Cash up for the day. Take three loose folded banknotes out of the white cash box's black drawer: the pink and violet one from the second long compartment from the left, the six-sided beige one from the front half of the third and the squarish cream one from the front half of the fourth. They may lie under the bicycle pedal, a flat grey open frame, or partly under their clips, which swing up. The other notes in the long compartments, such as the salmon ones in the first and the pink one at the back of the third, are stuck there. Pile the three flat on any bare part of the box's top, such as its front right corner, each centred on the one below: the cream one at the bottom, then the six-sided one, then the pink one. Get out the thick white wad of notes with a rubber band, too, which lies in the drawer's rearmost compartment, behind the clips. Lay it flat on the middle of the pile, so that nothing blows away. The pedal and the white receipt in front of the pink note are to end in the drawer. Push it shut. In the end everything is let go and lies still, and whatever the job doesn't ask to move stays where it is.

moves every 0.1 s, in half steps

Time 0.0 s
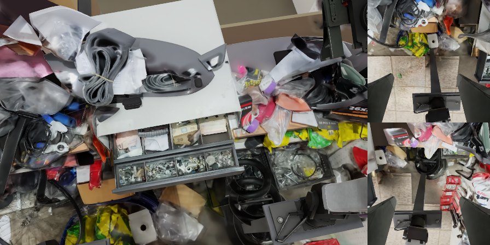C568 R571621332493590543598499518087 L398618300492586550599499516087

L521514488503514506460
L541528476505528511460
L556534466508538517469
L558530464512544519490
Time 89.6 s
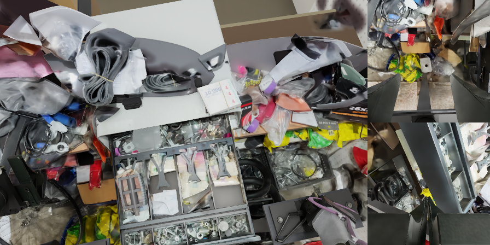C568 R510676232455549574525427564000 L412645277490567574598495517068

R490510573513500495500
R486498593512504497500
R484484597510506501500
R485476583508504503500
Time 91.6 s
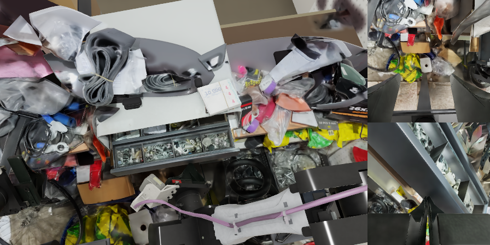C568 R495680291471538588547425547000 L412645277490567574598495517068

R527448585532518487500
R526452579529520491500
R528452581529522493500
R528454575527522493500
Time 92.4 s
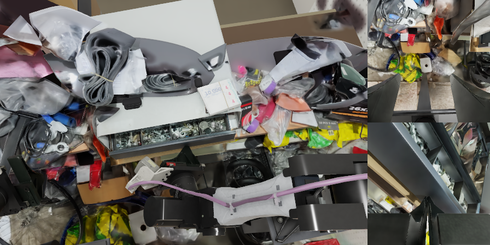C568 R492678302473532591546421541000 L412645277490567574598495517068

R534464560521524494500
R532464556521524496500
R535464552519524496500
R535464546519522496500
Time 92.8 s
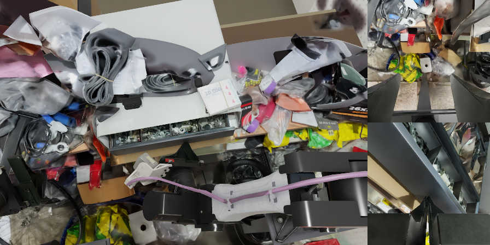C568 R492678304475530592546420539000 L412645277490567574598495517068

R536464542516522498500
R536464542516522498500
R536464542516522498500
R536464542516522498500
R536464542516522498500
R536464542516522498500
R536464542516522498500
R536464542516522498500
R536464542516522498500
R536464542516522498500
R536464542516522498500
R500500500500500500500
hold
R502498504
R503498506
R506492519508510501500
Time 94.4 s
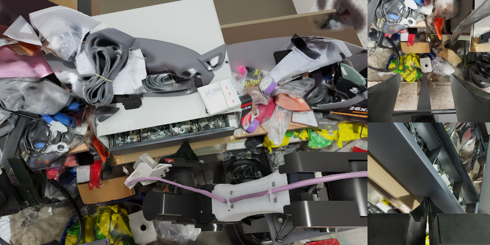C568 R492678304475530592545420539000 L412645277490567574598495517068

R507488529514518501500
R508484535516522500500
R508484535512518501500
R508482539512518505500
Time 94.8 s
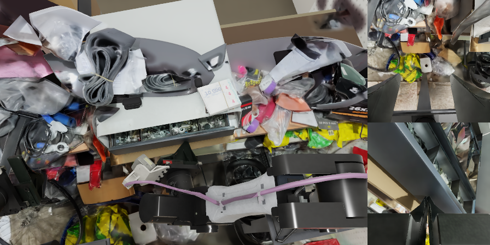C568 R492678305479525594545417532000 L412645277490567574598495517068

R510480543512520505500
R511478547514522503500
R511476549514524503500
R513472552514524503500
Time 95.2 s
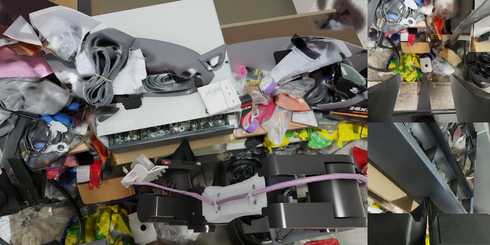C568 R492678306482521596546415527000 L412645277490567574598495517068

R512472554514526505500
R512472554509524507500
R512472554507522507500
R512472554505520509500
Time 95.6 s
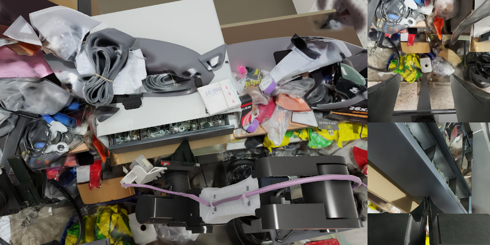C568 R492678306484518597545414524000 L412645277490567574598495517068

R512472554505520509500
R512472554505520509500
R512472554505520509500
R512472554505520509500
R512472554505520509500
R512472554505520509500
R512472554505520511500
R512472554505520511500
R512472554505520511500
R512472554505520511500
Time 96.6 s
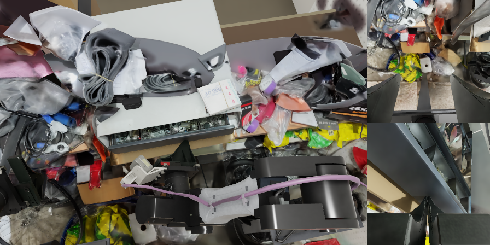C568 R492678306484518597545414523000 L412645277490567574598495517068

R500500500500500500500
hold
R500502496
hold
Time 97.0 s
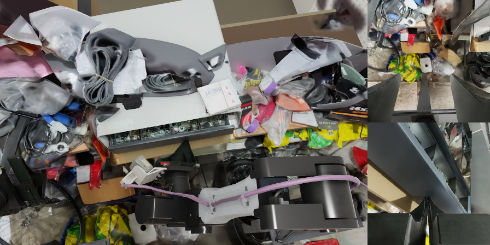C568 R492678306485518597544413523000 L412645277490567574598495517068

hold
hold
hold
hold
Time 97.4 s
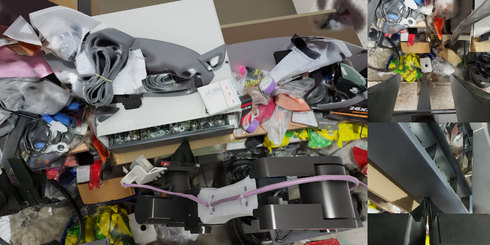C568 R492678306485518597546414523000 L412645277490567574598495517068

hold
R511484475502502500540
R517474452502500500540
R512466439500500516536
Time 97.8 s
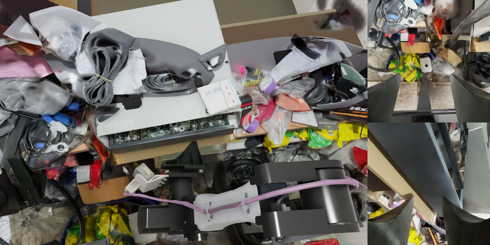C568 R496677301487519597530407522041 L412645277490567574598495517068

R498466458498502534511
R505446456497506544506
R522426446498506534500
R507446456495504544500
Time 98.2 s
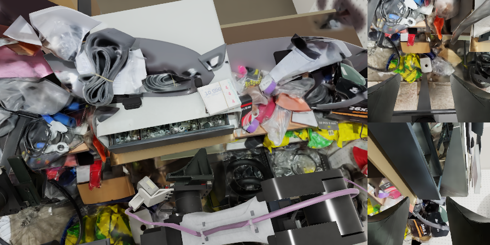C568 R500667293487518598528406521049 L412645277490567574598495517068

R485488474492504557500
R492506495494504536500
R498502500496504518500
R500498500499502510500
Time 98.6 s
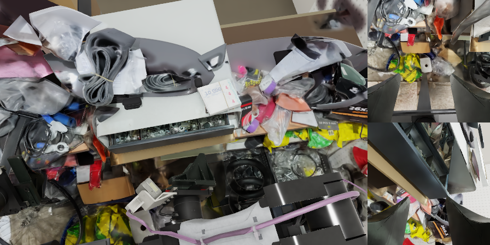C568 R499666291486517597545413522049 L412645277490567574598495517068

R500498500499502508500
hold
hold
hold
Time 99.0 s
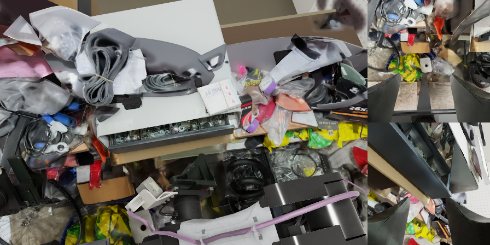C568 R499666291486517597548415522049 L412645277490567574598495517068

hold
hold
hold
hold
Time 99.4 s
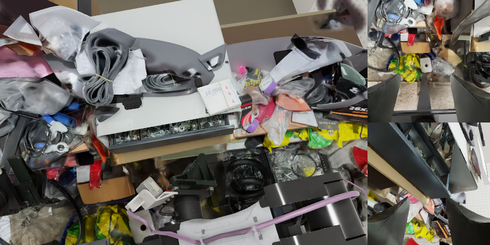C568 R499666291486517597547415522049 L412645277490567574598495517068

hold
hold
hold
hold
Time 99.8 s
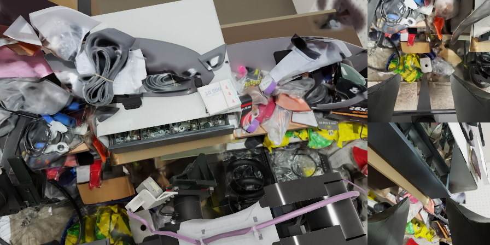C568 R499666291486517597547415522049 L412645277490567574598495517068

hold
hold
hold
hold
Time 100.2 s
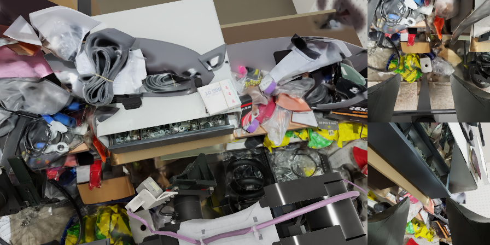C568 R499666291486517597547415522049 L412645277490567574598495517068

done
